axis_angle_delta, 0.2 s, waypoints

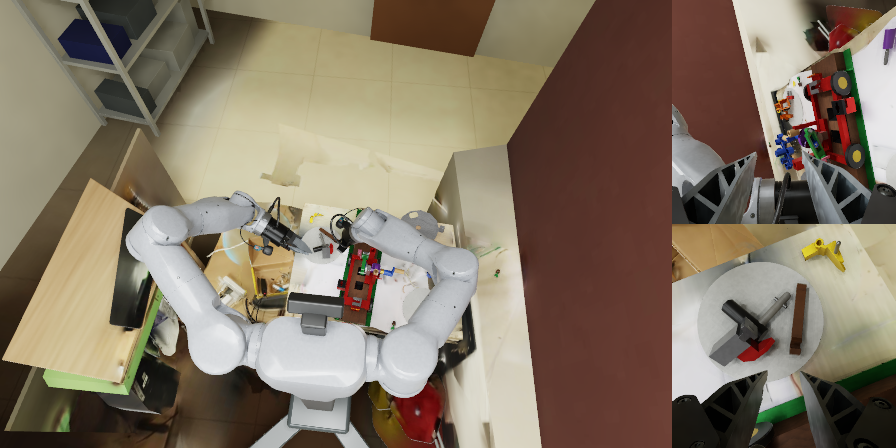R 475 -28 74, 21 35 -91, 89 -46 3, 25. L 347 70 237, -26 -87 -41, 23 36 -90, 35. Camera -155 -47 1355, 48 3 -88, 10 -99 2

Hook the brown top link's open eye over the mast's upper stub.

right position: 0.8 0.2 -0.3; rotation: 0.17 -0.42 -0.89 1.6; gripper: 2.5
left position: 0.0 0.0 0.0; gripper: 3.6
